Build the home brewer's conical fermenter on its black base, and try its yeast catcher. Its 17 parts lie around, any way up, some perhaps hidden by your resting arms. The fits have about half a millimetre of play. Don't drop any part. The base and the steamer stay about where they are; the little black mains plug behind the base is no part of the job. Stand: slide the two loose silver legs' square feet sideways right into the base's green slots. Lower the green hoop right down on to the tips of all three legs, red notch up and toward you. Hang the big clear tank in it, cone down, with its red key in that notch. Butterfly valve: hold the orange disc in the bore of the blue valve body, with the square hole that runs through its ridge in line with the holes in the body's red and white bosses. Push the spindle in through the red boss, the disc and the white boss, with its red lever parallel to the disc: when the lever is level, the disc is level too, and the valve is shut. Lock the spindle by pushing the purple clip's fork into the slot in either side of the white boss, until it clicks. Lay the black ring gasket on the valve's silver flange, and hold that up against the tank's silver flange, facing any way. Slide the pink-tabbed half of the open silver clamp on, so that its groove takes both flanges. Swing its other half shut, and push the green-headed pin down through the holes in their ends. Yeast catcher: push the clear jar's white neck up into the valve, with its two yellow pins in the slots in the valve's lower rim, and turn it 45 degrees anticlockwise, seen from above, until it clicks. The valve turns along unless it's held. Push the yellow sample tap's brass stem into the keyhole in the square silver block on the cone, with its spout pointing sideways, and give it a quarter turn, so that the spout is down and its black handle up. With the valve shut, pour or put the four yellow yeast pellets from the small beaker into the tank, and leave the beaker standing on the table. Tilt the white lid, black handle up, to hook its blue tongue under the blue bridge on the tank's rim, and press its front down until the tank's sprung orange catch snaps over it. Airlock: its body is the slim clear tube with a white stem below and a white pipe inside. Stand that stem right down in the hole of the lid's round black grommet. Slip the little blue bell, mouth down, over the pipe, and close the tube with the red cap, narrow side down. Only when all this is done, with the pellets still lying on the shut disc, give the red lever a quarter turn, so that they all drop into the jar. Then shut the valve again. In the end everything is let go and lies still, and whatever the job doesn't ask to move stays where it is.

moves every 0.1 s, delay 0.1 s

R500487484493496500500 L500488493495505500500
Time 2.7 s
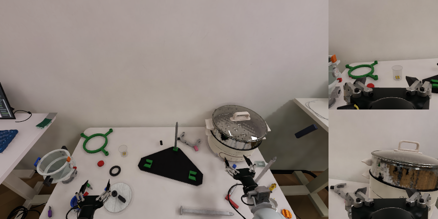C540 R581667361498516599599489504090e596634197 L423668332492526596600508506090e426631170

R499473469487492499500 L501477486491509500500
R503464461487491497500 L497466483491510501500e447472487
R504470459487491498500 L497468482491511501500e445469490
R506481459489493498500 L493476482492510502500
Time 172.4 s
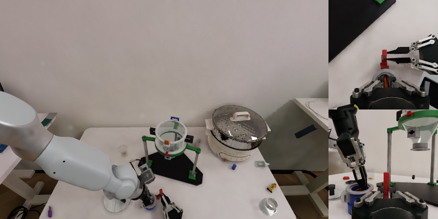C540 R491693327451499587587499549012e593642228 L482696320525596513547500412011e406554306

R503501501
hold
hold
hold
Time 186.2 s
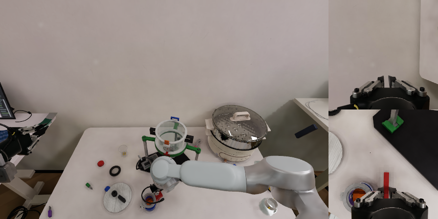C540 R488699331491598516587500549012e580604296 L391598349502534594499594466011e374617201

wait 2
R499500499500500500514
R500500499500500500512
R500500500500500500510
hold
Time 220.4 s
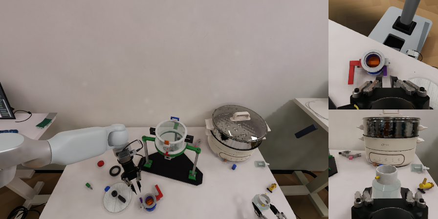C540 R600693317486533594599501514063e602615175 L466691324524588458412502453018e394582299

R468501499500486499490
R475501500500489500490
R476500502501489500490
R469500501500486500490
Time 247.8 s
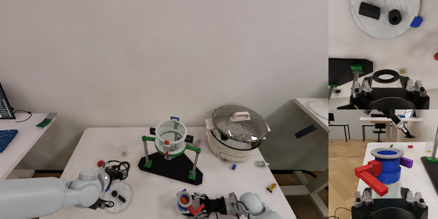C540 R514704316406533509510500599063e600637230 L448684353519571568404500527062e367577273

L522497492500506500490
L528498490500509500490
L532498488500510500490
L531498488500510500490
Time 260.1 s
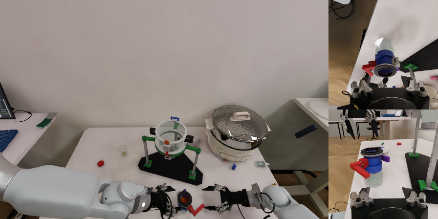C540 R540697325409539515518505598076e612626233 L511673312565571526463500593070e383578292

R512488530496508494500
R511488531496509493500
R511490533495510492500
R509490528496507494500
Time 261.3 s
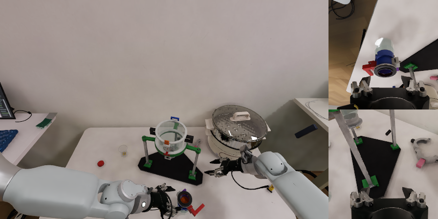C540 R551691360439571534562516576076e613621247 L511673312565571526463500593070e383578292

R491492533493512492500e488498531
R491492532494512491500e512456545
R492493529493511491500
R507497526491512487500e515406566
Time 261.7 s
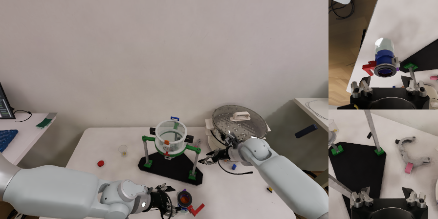C540 R545689371450579536575518564076e612612261 L511673312565571526463500593070e383578292

R515496529490515485500e499407568
R517493532490517483500e483411568
R517490535491518482500e468416567
R504488539492515483500e450428566
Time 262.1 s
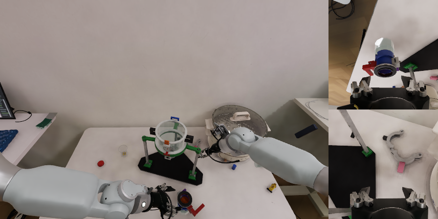C540 R547690378469590531588515545076e609587281 L511673312565571526463500593070e383578292

R492488540494511486500e441446558
R485490532498505491500
R491502520498503494500
R499512513497504496500e468494518
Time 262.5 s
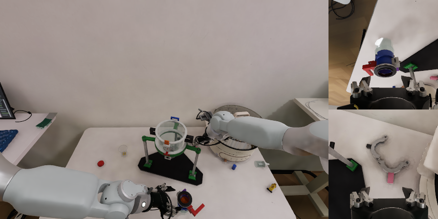C540 R545688390484595527594506532076e593572299 L511673312565571526463500593070e383578292

R501513511498503496500
R500510510499502496500
R499510506499502498500
R500510504498502498500
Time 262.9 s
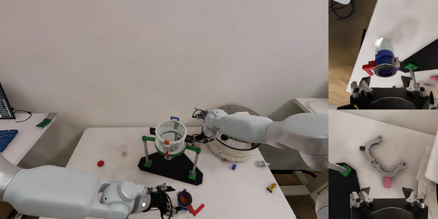C540 R545691394489596526596503528076e584571304 L511673312565571526463500593070e383578292

R500509503498502498500e479496508
R500507505
R499505507500501498500
R500505505
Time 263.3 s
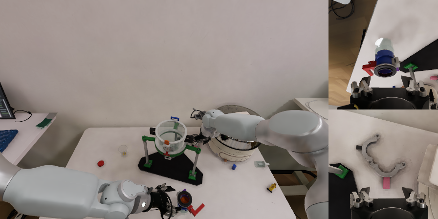C540 R546694396492597524597502525076e578571306 L511673312565571526463500593070e383578292

R499506500e488498504
R499504498e491496503
hold
R498498502
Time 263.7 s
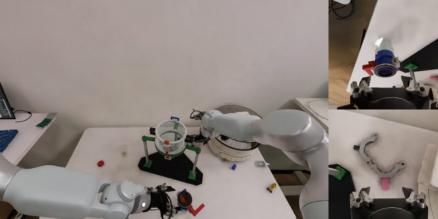C540 R546695395493597524597501525076e575571307 L511673312565571526463500593070e383578292

R498500501
hold
hold
hold
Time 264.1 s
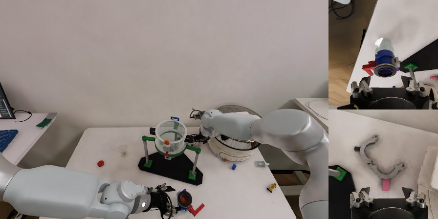C540 R546695396493597524597501525076e575571307 L511673312565571526463500593070e383578292

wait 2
R500500500500500500463
R500500499500500500463
R500500499500500500472
R500500499500500500491
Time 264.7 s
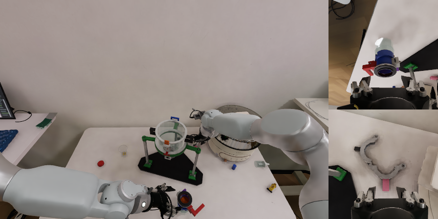C540 R545695396492597524597501525041e575571307 L511673312565571526463500593070e383578292

hold
hold
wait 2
R500507503
R499514505
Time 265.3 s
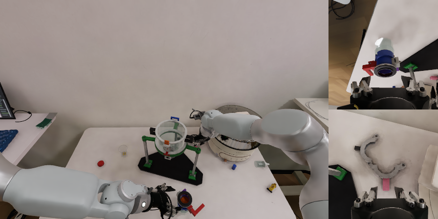C540 R546695396492597524597502525040e574572307 L511673312565571526463500593070e383578292

R498518503
R497517501
R498510500
R499508500e489502503
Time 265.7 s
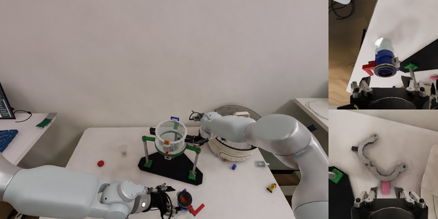C540 R546701397492597524597501525040e571575308 L511673312565571526463500593070e383578292

R499508501e488502503
R500508502
R498508503
R497510500
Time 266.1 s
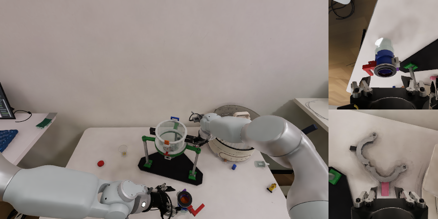C540 R545703398492597524597502525040e569577308 L511673312565571526463500593070e383578292

R498509500
R498506499
R499503499
R499502498
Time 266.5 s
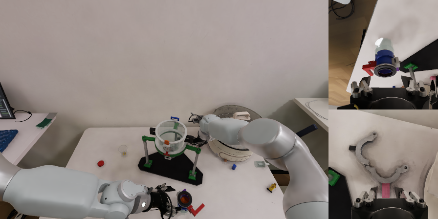C540 R545705399492597524597501525039e567579308 L511673312565571526463500593070e383578292

R499502498
R499502498
R499502499
R499502499
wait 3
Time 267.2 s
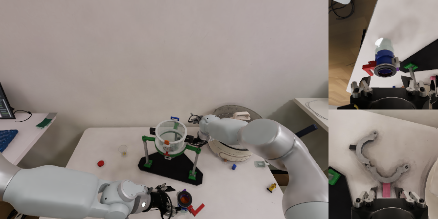C540 R545705398492597524597501525039e567579309 L511673312565571526463500593070e383578292

R500500500500500501460
R500500500500500501460
R502500500500500500471
R502500500500500500483
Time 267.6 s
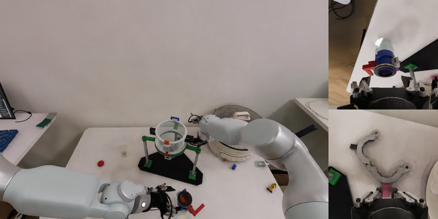C540 R544705398492597524597502525018e567579308 L511673312565571526463500593070e382578291

R502500500500500500482
R501500500500500500482
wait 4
R501488500 L498494502495498494464
R501476500 L497487503490495489464
R497470501501501503490 L493485509488493487473
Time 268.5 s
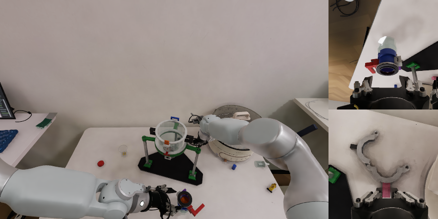C540 R546703397492597523597502526018e569576308 L511670312570568523461510591043e380577289

R493470501502501506490 L495485507488494487491
R489479495502502510490 L494486509488493487500
R486484493502503514490 L495485508489493487500
R486484491501503515490e521485493 L494485508489494487500
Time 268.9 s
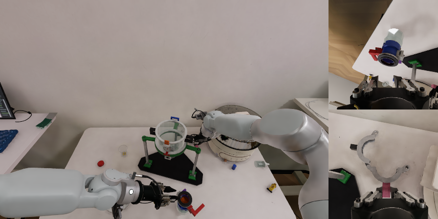C540 R542695395481595526596513523018e577569306 L509664314580557518457533584035e373577281

R488481492501503515490e520484492 L494485508488494487500
R489476495502503514490 L493486509488493487500
R489475496502503515490 L494486508488493487500
R489471497502503516490 L494487507488494487500
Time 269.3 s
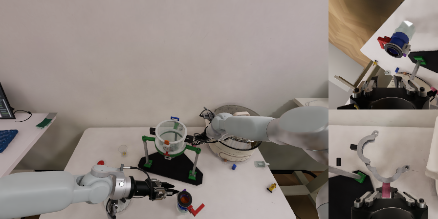C540 R536687392461587529592535519018e587565302 L507656316589542516460558571035e368579275

R491469498503504516490 L494486507488494487500
R493464498503504515490 L494486508488494487500e494510487
R494462496502503515490 L494486508488494487500e495510488
R496458497502503515490 L494487507489494488500
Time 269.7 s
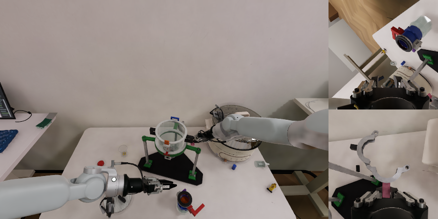C540 R534677390447578533585550517018e596562297 L506650318594529517467575558035e366581272

R498457496503503515490 L494488506489494488500
R499469498502502510490 L496492504493496492500
R500469497502502509490 L496494505493496493500
R498463494502502511490 L496488506491495490500
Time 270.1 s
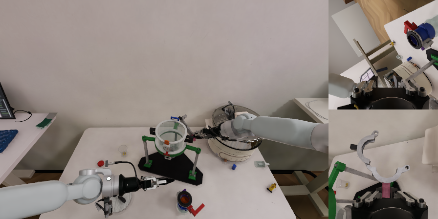C540 R534665388437569536577562516018e604559290 L504645320596518520475585545035e365583269

R499467496502502510490 L496492504493496492500
R501467497502502510490 L496493504492496492500
R499462494502502512490e516491483 L496489505490495490500
R500467495502502509490e513491486 L496492504493496492500
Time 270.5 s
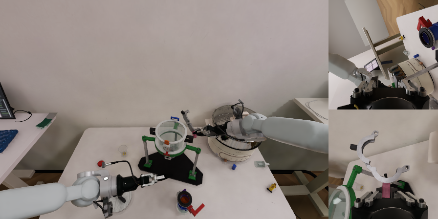C540 R534652385428558539567573515018e610557284 L503640322597508524484593532035e365585267

R500468494502502509490 L496492503493496492500
R498463492502502512490 L496489505490495490500
R499468494502502510490 L496492504492497492500
R498467494502502510490 L497491503492497492500
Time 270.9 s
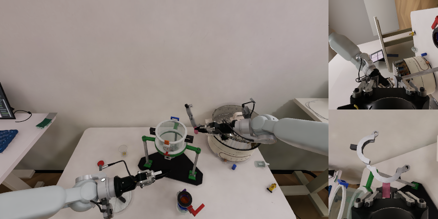C540 R535642382423548542558580514018e616556278 L501636323596499529494598521035e364586266

R495462491502502512490 L495489505490495489500
R496469494502502510490 L497492502493496492500e499508493
R495470492502502511490 L497492502492496492500
R491465489502502513490 L496486505489495488500
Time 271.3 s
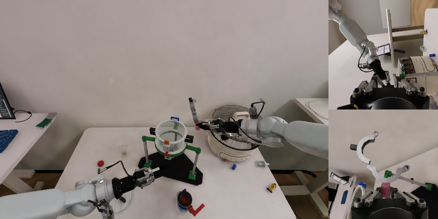C540 R533631378418536545546588514018e620556271 L500632325593491536506599509035e364588264

R489462486503503515490 L496485504488495486500
R487463486503503516490e514511479 L496486504488495487500
R484467483502503516490e513514480 L497485503488495487500
R483470482502503516490 L496484503488495486500
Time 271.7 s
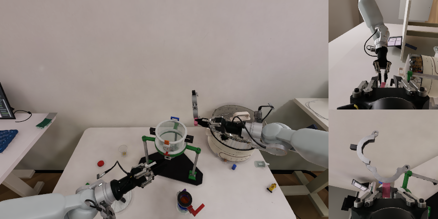C540 R528617372415514551525595516018e625559264 L497625328586480547527596491035e364591262

R480473478502502516490 L496485503488495486500
R479474478502502515490 L496485504488494487500
R476477476501502515490 L497484503488495487500
R474478476501502515490e504518493 L497484503488495486500
